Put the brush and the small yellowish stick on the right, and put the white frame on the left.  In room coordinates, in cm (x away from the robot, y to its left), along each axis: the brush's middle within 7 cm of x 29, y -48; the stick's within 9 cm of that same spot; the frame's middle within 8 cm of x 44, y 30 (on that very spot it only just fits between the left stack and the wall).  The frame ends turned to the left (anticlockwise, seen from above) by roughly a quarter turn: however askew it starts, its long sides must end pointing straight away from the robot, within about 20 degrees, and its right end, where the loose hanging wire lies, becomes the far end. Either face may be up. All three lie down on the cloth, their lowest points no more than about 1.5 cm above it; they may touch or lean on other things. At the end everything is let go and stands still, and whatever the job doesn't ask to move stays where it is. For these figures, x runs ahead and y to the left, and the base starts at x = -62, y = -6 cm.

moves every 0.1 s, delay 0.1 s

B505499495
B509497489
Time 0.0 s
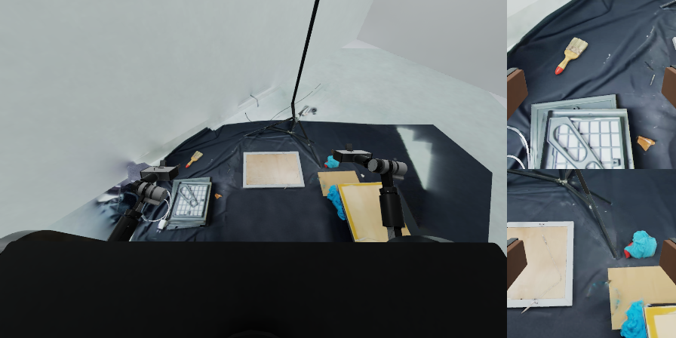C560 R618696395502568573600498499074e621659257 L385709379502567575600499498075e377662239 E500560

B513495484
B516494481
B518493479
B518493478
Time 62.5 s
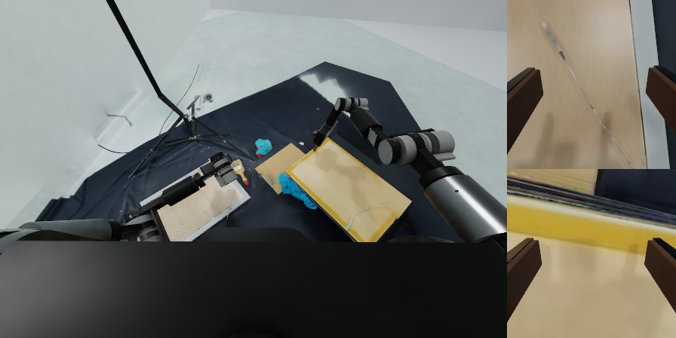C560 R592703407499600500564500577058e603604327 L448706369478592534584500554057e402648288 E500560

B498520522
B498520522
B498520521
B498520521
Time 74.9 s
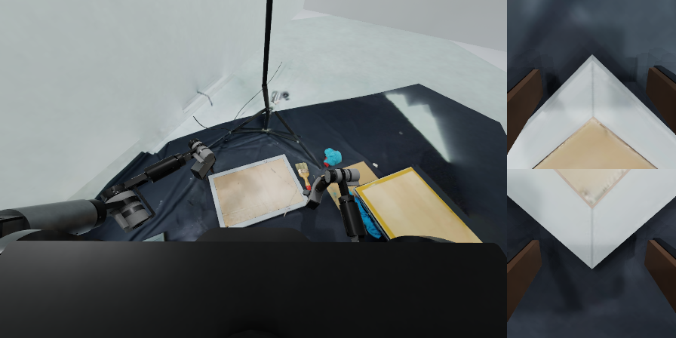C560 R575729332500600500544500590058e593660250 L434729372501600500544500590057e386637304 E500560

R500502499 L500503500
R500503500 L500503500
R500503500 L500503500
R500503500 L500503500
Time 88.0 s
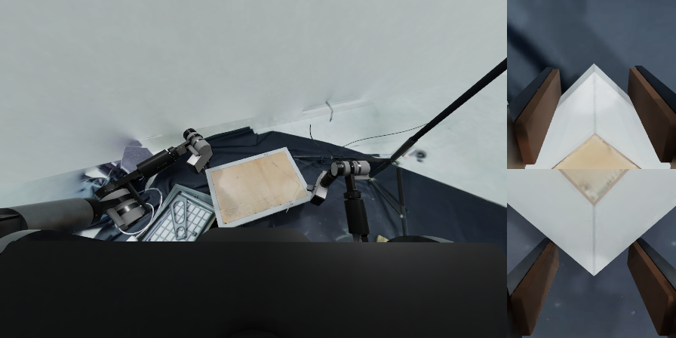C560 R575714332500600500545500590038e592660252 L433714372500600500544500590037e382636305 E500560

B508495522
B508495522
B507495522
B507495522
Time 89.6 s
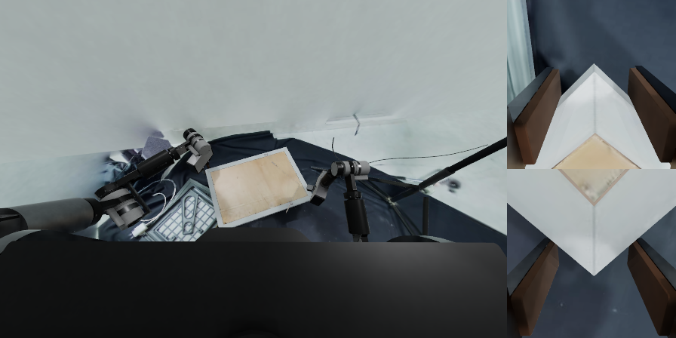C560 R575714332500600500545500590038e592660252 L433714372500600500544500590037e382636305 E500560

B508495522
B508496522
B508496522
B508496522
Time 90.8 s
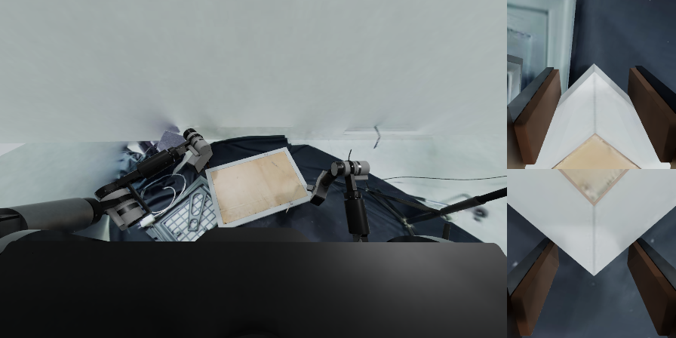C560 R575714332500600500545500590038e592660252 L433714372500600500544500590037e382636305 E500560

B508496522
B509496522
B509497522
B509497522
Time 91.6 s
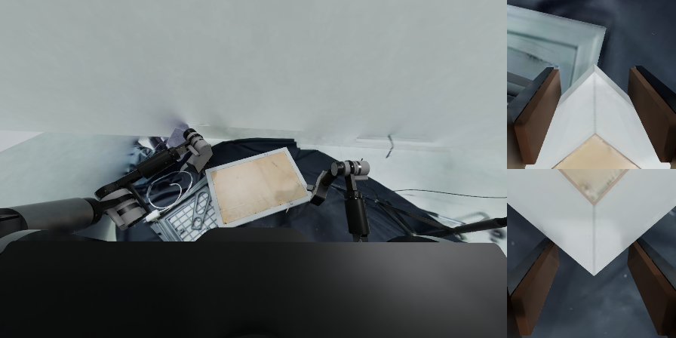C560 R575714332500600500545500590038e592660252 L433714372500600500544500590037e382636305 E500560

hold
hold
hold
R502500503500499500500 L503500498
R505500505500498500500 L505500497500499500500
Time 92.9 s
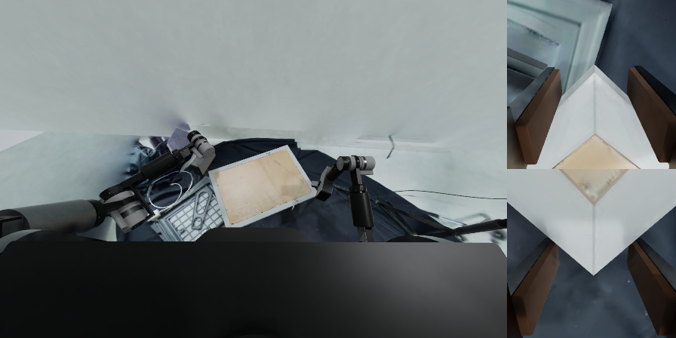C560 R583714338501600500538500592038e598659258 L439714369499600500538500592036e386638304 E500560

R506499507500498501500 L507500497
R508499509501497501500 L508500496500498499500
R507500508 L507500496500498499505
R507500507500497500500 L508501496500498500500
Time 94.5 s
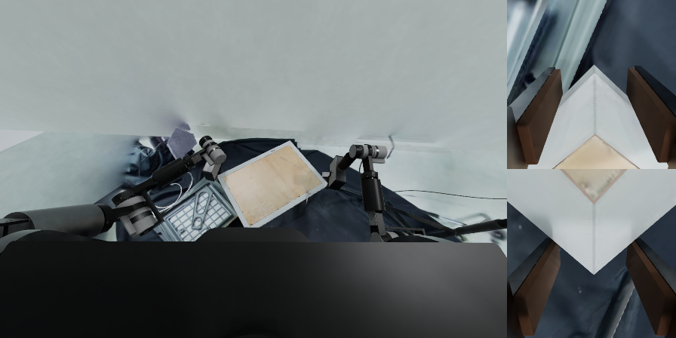C560 R599714352500600500525500597037e609656271 L451714362499600500525500597035e395640300 E500560

R509500510501497500500 L511500495500497499500
R508500509500497500500 L510500496
R507500509500497501500 L510501496500498500500
R507500510500497501500 L511501495500497500500
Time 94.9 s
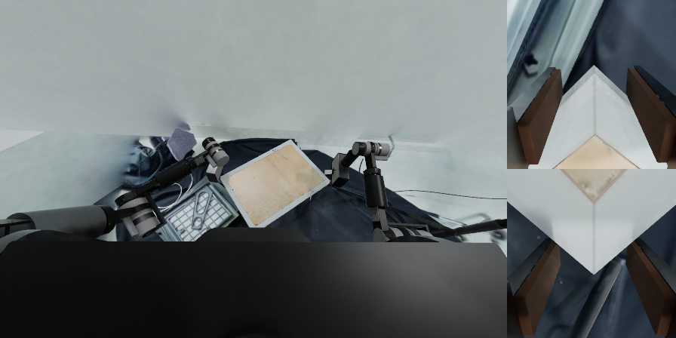C560 R603714356500600500521500598037e611654274 L455714361499600500521500598035e398641299 E500560

R507500509500497500500 L510500495
R507500509500497500500 L510500496500497500500
R508500510500497501500 L511501496500497500500
R507500508500497501500 L510501496
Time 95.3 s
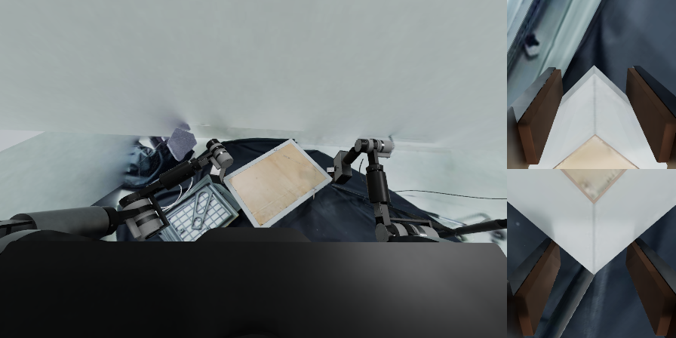C560 R607714360500600500517500598037e614653277 L459714359499600500517500599035e401641298 E500560

R507500508500497500500 L510500495500498499500
R507500510500497500500 L511500495500497499500
R505500508 L509501496
R505500508500498501500 L509501496500498500500
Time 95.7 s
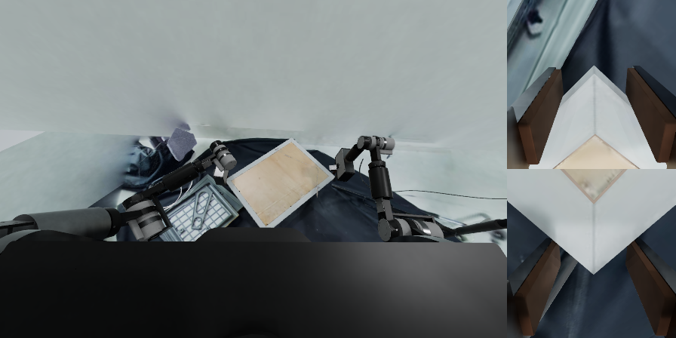C560 R611714363501600500514500599036e616651281 L462714357499600500514500599035e403641297 E500560

R506500509500497501505 L510501496500497500500e504498502
R506500507 L510501497e502498503
R504500506500498500500 L508500498500498499500
R504501507500497500500 L508500497
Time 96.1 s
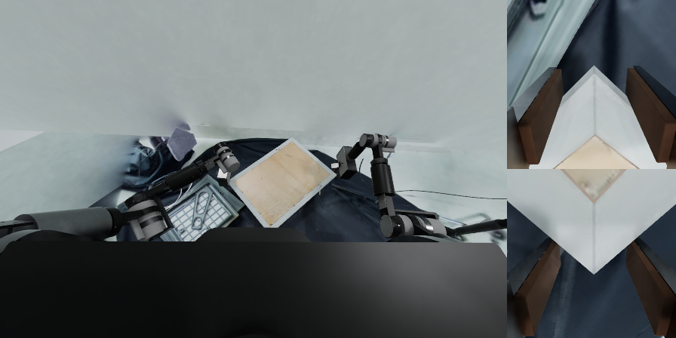C560 R614714366500600500511500599036e618650283 L465715356499600500511500599035e405641298 E500560

R504501507 L508501497500498500500
R502500504 L506501498
R502500504500498501500 L506500498
R502500505 L506500497500499499500
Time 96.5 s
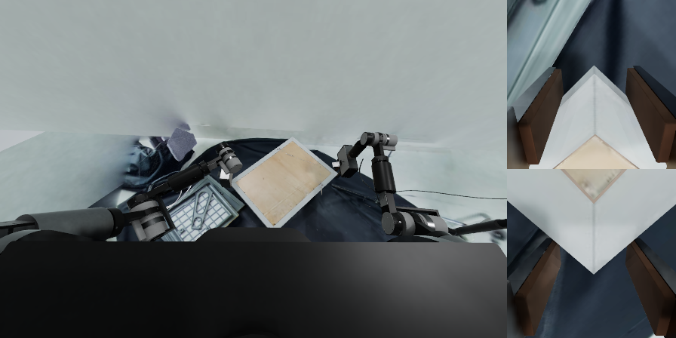C560 R616715369500600500509500600036e619648285 L468715354499600500508500600035e407641297 E500560

R502500505 L506501498
R501500504500499500500 L505501498500499500500
R501500503 L505500498
R501500503500499500500 L505500499
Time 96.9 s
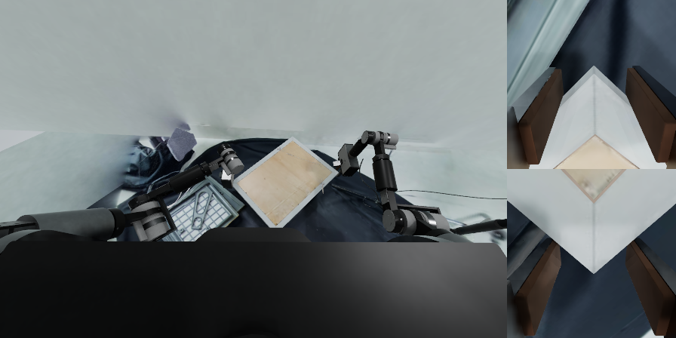C560 R617715370501600500507500600036e620647287 L470715354499600500507500600035e408641297 E500560

R501500503 L505500499500499499500
R500500503500499501500 L504501499
R500500502 L504501499
R500500502501499500500 L504500499
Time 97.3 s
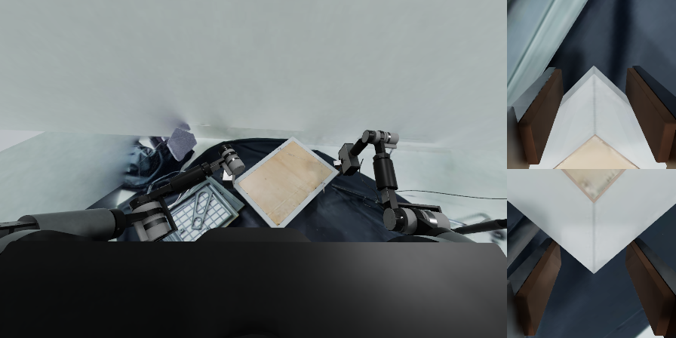C560 R618715371500600500506500600036e620647288 L471715353500600500506500600034e409641296 E500560

R500501503 L504500499500499500500
R500501502500499501500 L503501499
L503500499
R499500501 L503500499
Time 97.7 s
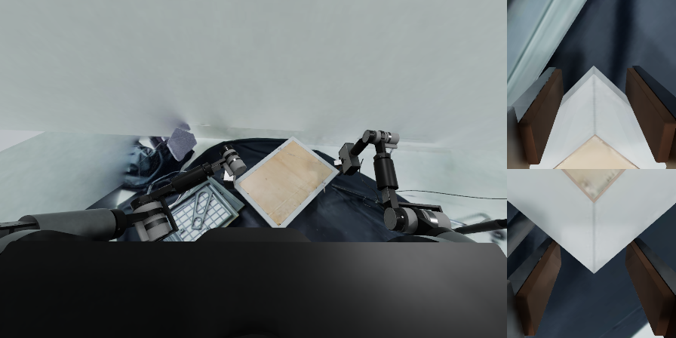C560 R619715372500600500506500600036e621646288 L472715353499600500505501600034e410641296 E500560

R499500502 L503501499500499499505
R500500502500499500500 L503501499
R500501502 L504500500
R500501502 L504500500
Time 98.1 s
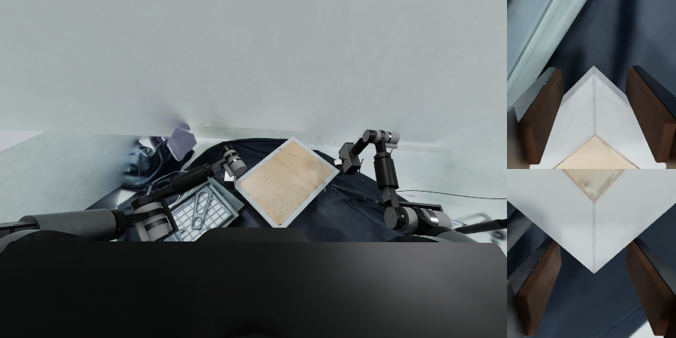C560 R619715373501600500505500600036e621646288 L472716352500600499505501600034e410641296 E500560

R500500502500499501500 L503500499
R500500502 L503500499500499500500
L503500500
L503500500
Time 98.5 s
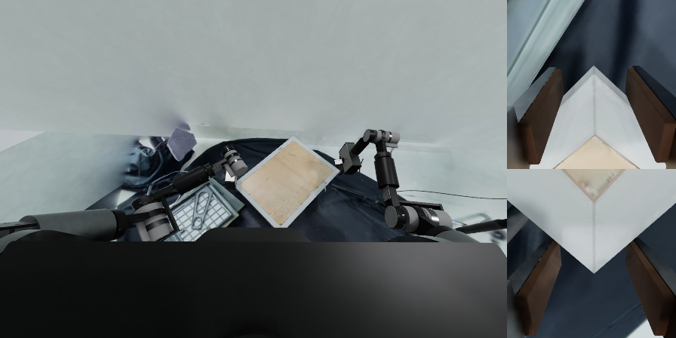C560 R620716373500600500504500600036e621646289 L473716352499600499504501600034e411641296 E500560

R498500501
R498500501
R498500500
R498500500
R498500500
R498500500
R498500500
R498504501 L501504501
R498508502 L502508501
R498510502 L502510502
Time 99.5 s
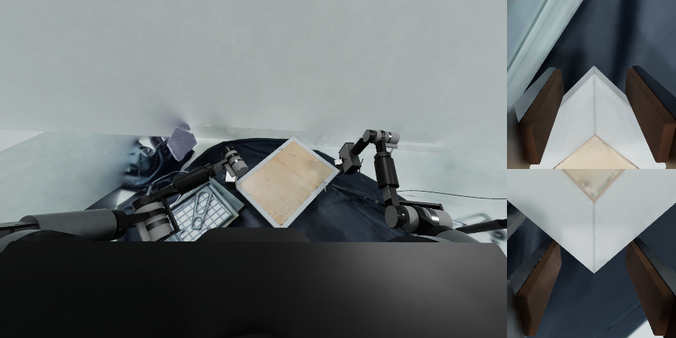C560 R620717374500600500504500600036e621645289 L473717352499600499504501600034e411641296 E500560

R498510502 L501510502
R498506501 L501505501
R498506501 L502506502
R498508502 L502509502
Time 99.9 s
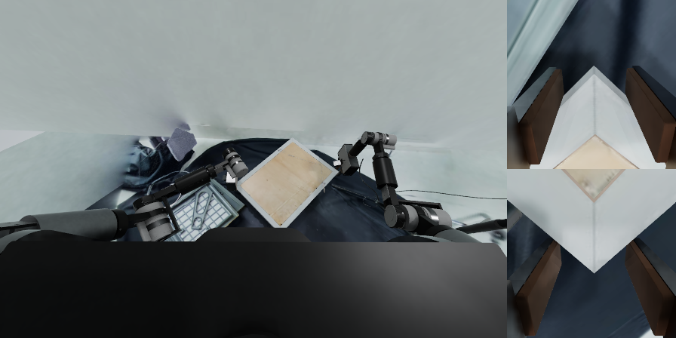C560 R620720374500600500504500600036e621645290 L473721353499600499504501600034e412640296 E500560

R498507501 L501507501
R498506501 L502506501
R498507501 L502507501
R498507500 L501506500
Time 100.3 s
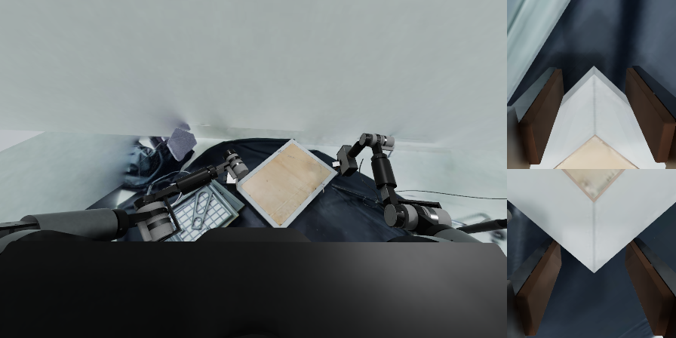C560 R621724375500600500504500600036e621645290 L473724353499600499504501600034e413640296 E500560

R498505500 L501504500
R498504500 L502504500
R498504500 L502505500
R498505500 L501505500
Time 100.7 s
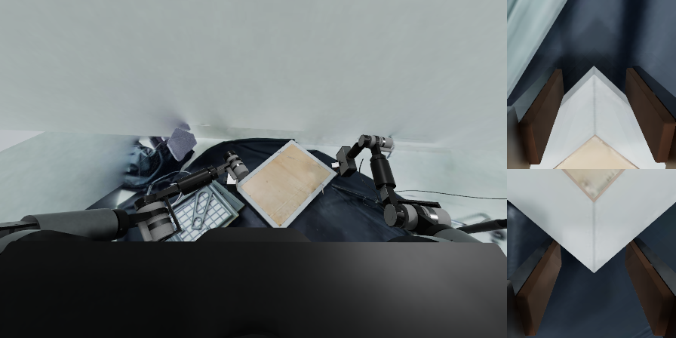C560 R621726375500600500504500600036e620645290 L474726353499600499504501600034e413640296 E500560

R498505500 L501504500
R498503500 L502504500
R498502500 L502502500
R498502501 L501502500
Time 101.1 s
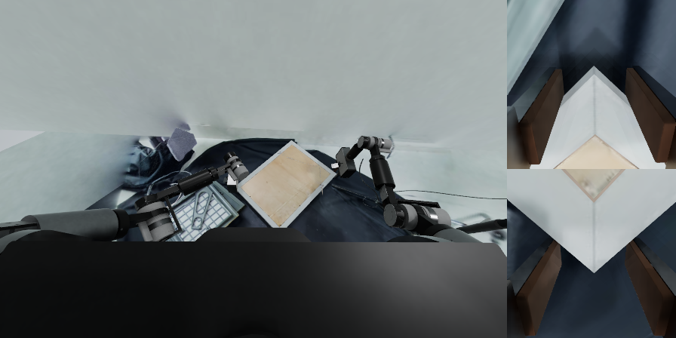C560 R621728375500600500504500600036e620645290 L474728353499600499504501600034e414640296 E500560

R498503501 L501503500
R498503500 L501502500
R498502500 L502502500
R498502500 L502502500
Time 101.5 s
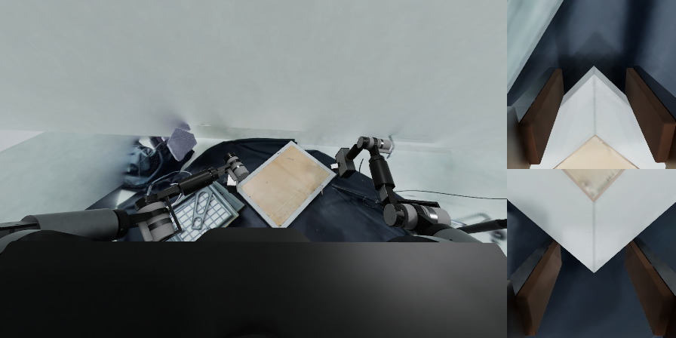C560 R621729375500600500504500600035e620645291 L474729353499600499504501600034e414640296 E500560

R498502500 L501502501
R498502500 L501502501
R498502500 L502502500
R498503500 L502502500
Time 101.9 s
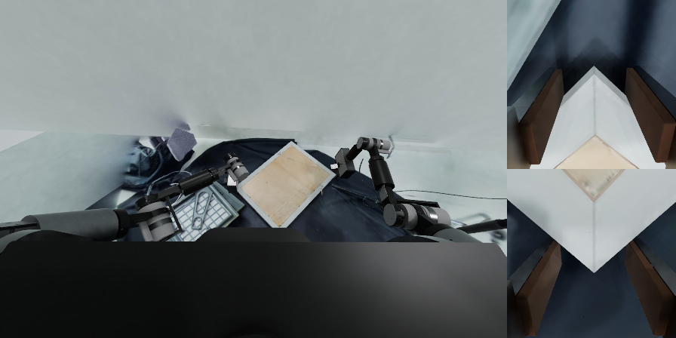C560 R621730375500600500504500600035e620645291 L473730353499600499504501600034e414640296 E500560

R498503500 L501502500
R498502501 L501502500
R498502501 L502502500
R498502500 L502502500
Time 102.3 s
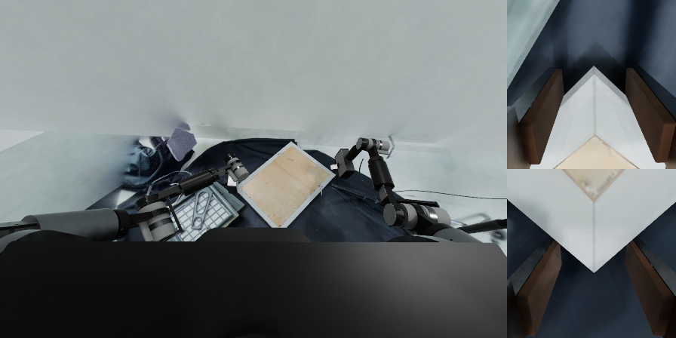C560 R621731375500600500504500600035e620645291 L473731353499600499504501600034e414640296 E500560

R498501500 L501502500
R497500500
R498501500
R498501500
R498500500
R498500500
R498500500
R498500500
R498500500
R498500500500499500517 L502500501500500500517
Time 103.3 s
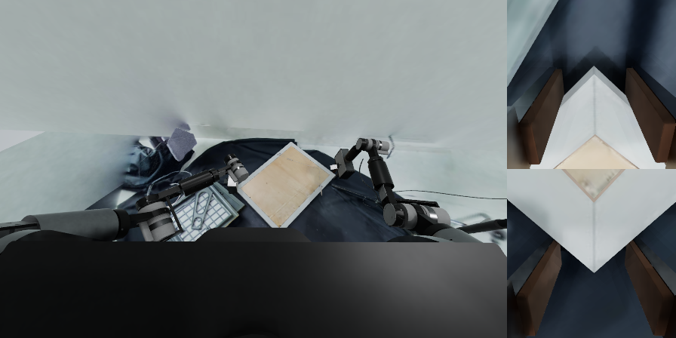C560 R621731375500600500504500600035e620645291 L473731353499600499504501600034e415640296 E500560

R498500500500499500517 L502500501500500500517
R499500500500500500505 L501500500501500499505
hold
hold
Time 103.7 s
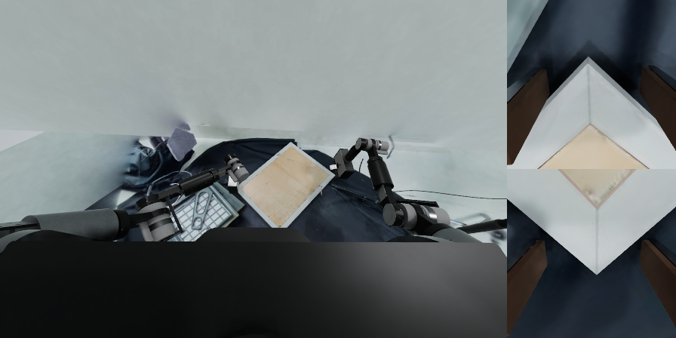C560 R620731375500600500504500600052e620645291 L474731353501600500504500600050e415640296 E500560

hold
R500493500 L500492500
R500486500 L500485500
R500472501 L500473500
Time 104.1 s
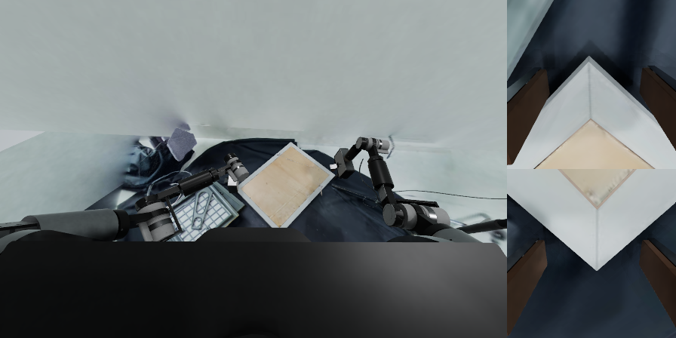C560 R619729375500600500504500600052e620645291 L474729354500600500504500600050e414640296 E500560

R500461501 L500461500
R501458501500500500506 L500458501500500500507
R501458501500500500506 L501459501500500500507
R500476502 L501477501
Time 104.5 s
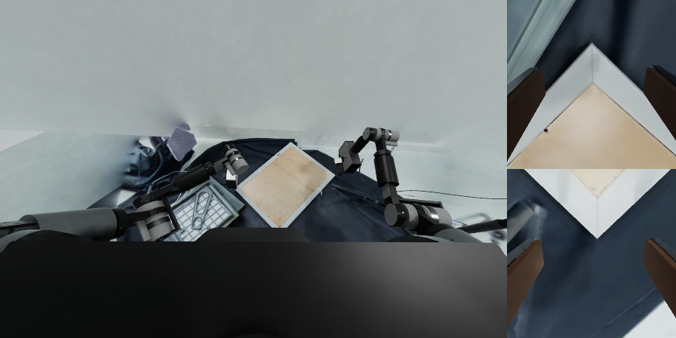C560 R619712374500600499503501600056e621645291 L474712353500600500504500600056e412640297 E500560

R500496502 L500496501
hold
hold
hold
